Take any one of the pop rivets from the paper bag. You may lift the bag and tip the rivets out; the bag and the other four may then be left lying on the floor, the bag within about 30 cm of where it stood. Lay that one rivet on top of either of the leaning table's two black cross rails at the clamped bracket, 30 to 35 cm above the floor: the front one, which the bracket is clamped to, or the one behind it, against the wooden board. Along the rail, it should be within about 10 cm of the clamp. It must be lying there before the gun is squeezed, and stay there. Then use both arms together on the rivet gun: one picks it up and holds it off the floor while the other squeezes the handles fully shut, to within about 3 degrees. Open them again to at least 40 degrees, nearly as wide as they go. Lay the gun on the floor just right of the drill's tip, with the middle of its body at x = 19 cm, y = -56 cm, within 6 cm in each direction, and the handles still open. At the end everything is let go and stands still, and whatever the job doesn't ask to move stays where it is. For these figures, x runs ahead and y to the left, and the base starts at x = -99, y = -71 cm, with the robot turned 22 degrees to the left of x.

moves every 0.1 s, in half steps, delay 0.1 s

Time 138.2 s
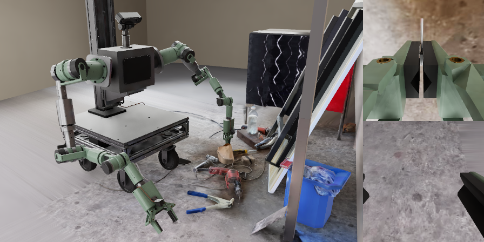C520 R484707510557567453436502423077e374664595 L580742795499600499435499424002e539618845 E500537

L538432446495470497497
L545440435492468496497
L543444436492466499497
L547442434492466499497
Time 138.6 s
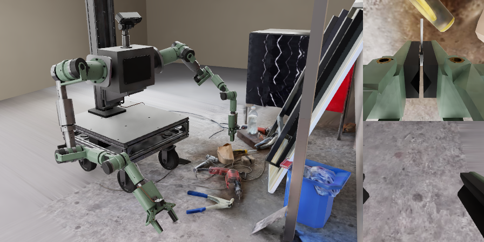C520 R485707510557567453436502423077e374664595 L589728782502600494456496410002e543617843 E500537

L545442432493466498497
L545442432492466496497
L545442435492466496497
L545442435493466498497
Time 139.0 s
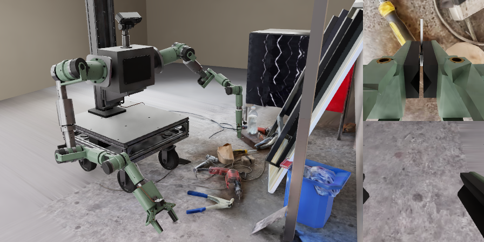C520 R485707510557567453436502423077e374664595 L599716768506599490483491402002e549620837 E500537

L545442432493466498497
L545442432492466496497
L547442434492466496497
L545442432493466498497
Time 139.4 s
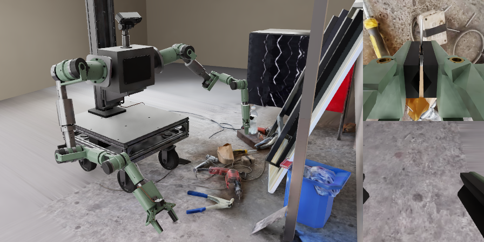C520 R485707510557567453436502423077e374664595 L608703754511599487510486402002e556623827 E500537

L545440432493466498497
L545440432492466496497
L545442432492466496497
L547440431492466496497
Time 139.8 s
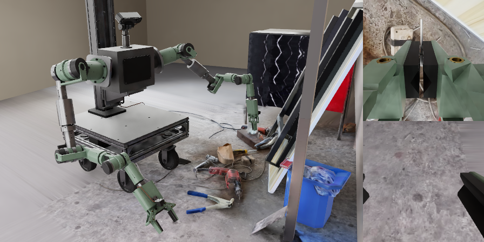C520 R485707510557567453436502423077e374664595 L618690739517597485536480409002e563625814 E500537

L545440432493466498497
L545440432493466498497
L545440432492466496497
L544438431492466496497
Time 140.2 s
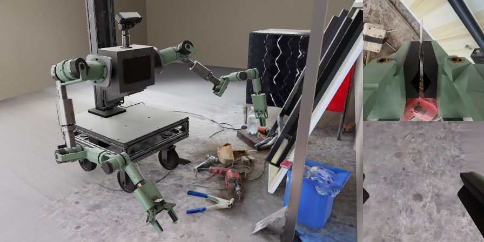C520 R485707510557567453436502423077e374664595 L627678725523596486559475423002e571624798 E500537

L544440431493466498497
L545440432492466496497
L545438432492466496497
L543438432493466498497
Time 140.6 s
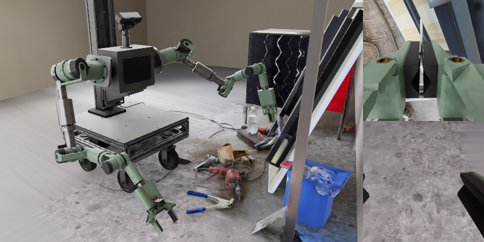C520 R485707510557567453436502423077e374664595 L637666712528595487577470444002e577620779 E500537

L543438432493466498497
L545438432492466496497
L543440432492466496497
L543440432492466496497
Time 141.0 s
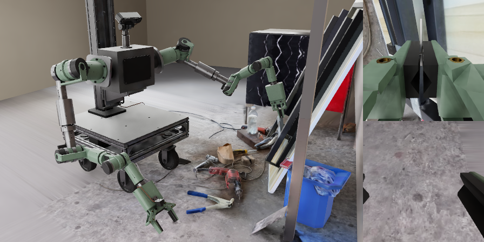C520 R485708510557567453436502423077e374664595 L647653698533594491589466469002e581613761 E500537

L524464460494482499497
L506488488
hold
hold
